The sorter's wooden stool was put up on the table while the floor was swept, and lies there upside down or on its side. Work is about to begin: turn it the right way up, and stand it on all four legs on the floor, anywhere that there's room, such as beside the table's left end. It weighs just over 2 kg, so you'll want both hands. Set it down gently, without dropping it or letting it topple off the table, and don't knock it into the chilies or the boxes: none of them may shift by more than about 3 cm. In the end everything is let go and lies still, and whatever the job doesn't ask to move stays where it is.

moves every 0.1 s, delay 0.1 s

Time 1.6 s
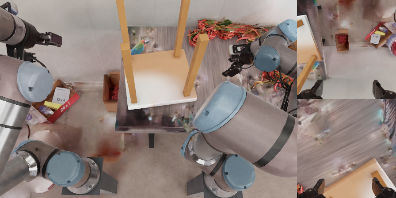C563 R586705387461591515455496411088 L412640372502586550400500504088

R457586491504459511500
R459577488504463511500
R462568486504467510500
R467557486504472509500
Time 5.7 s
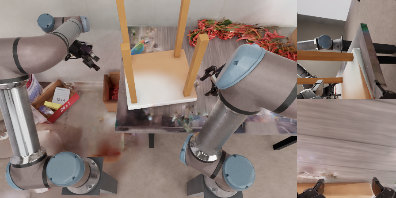C563 R568740382444582492513500401087 L438720405581519444483598508088

L490566530494480484500
L491555523496483488500
L493541516497488492500
L495527510498492495500
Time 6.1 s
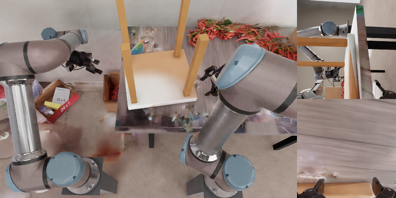C563 R568740382444582492513500401087 L436736412591503458497600501088

L497516506499496497500
L498509503
L498505501
L499503501
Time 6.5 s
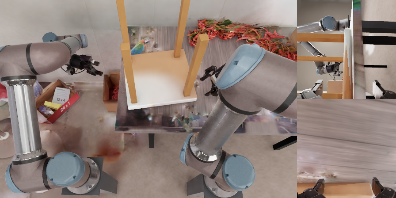C563 R568740382444582492513500401087 L435741414593500463500600500088

hold
hold
hold
hold
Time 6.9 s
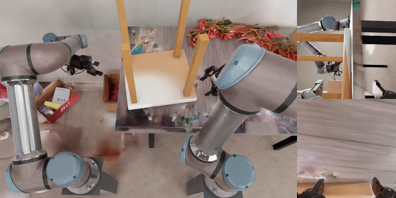C563 R568740382444582493513500401087 L434741414593500463500600500088

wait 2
R495503500
R490507499
R485510498
R481514496
R482513497
R481511495500501500500
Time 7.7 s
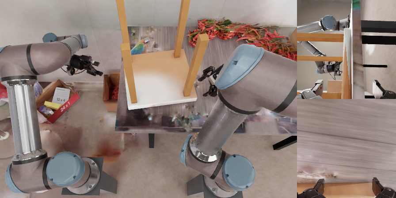C563 R565742382444583493513500401087 L434741415593500463500600500088

R480508493500502500500
R478505491500503500500
R477503490500504500500
R477502490500504500500
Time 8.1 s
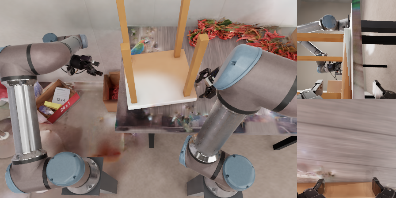C563 R561744381444583494511500401087 L434741414593500463500600500088

R476501489500504500500
R476501489500504501500
R478501490500504501500
R478501490500504501500
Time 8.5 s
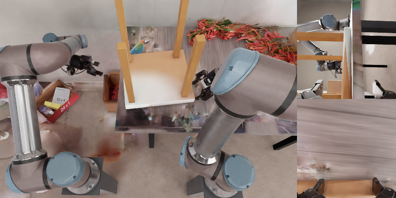C563 R556744379444583496508500400088 L434741414593500463500600500088

R478501490499505500500
R477501489499505500500
R477500489499506500500
R476500488500506500500
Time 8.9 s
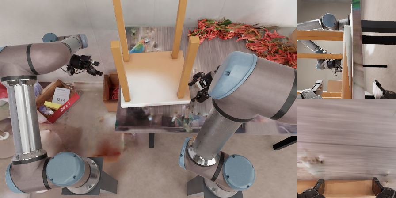C563 R551744377444583498504500400088 L434741414593500463500600500088

R478500489500505500500
R478500489500505500500
R478500490500505500500
R477500490500506500500
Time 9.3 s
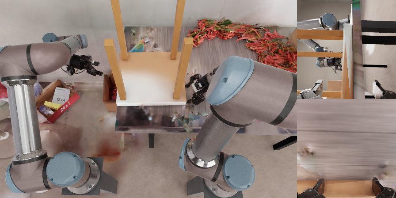C563 R546744374444583501499500400088 L434741414593500463500600500088

R476500490500506501500
R479500491500505501500
R478500491500505501500
R478500491500505500500
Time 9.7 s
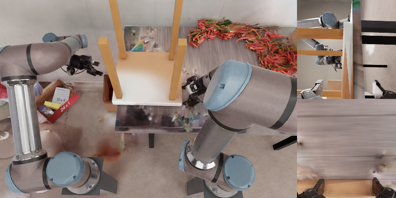C563 R540744372444583503495500400088 L434741414593500463500600500088

R477500491499505500500
R476500491499506500500
R475501491499506500500
R477501492500505500500
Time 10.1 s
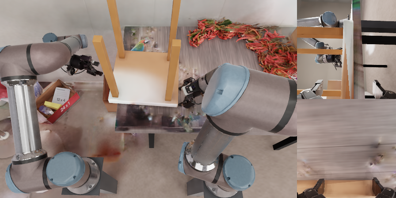C563 R535744371444583506490500400088 L434741414593500463500600500088

R477501492500505500500
R477500493500505500500
R476500493500505501500
R475500493500506501500
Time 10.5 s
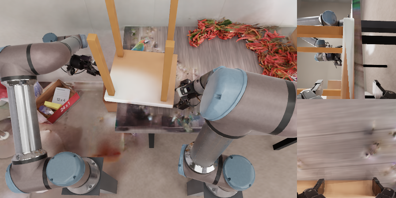C563 R530744369444583508486500401088 L434741414593500463500600500088

R475500493500506501500
R477500493500505500500
R486496493499504500500
R496491494
